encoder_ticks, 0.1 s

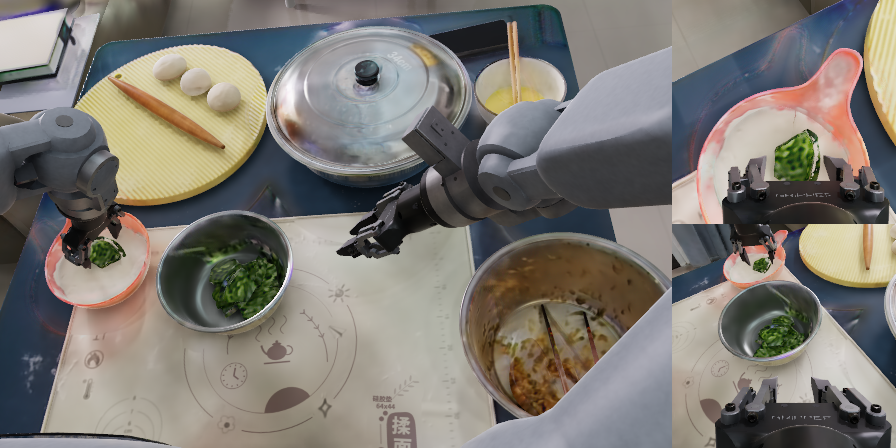R joints -115 -49 44 112 96 3 -23, 420 -111 182, 18 66 -73, 90 -41 -15, 34. L joints 162 42 -99 -92 -165 -26 -74, 503 308 51, 12 32 -94, 89 -46 -4, 62. Camera -7 -197 856, 55 13 -82, 4 -99 -13
740,1489,2551,3326,3143,2078,1782,34,3892,2528,925,1000,173,1756,1200,62

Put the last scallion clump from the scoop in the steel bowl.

740,1489,2551,3326,3143,2078,1782,35,3891,2534,925,1007,170,1760,1195,74
